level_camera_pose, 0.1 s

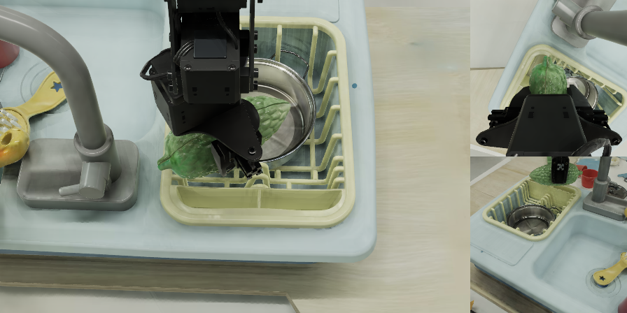R -8 454 249, 2 100 3, -48 -2 88, 40. Camera 600, 1 89 45, 100 -1 0
R498613312502600503452498588040

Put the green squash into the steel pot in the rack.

R501614320504600503452499588029
